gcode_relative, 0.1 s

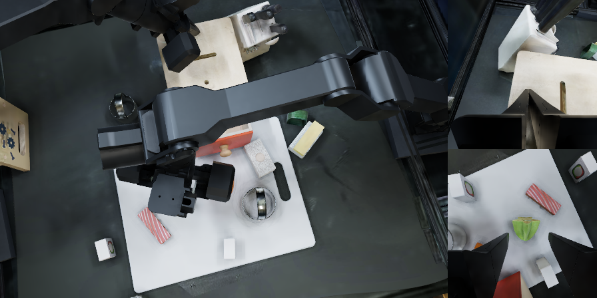R -25 52 79, -27 18 -94, 43 90 5, 54. L 257 -48 123, 4 -61 -79, -99 -12 4, 0. Camera -119 -11 704, 23 -6 -97, -25 -97 0

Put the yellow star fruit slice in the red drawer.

T1 G91 G1 X0.7 Y-0.8 Z0.2 A0.0 B-0.2 C0.2 S53.9
T2 G91 G1 X-0.6 Y0.0 Z-0.8
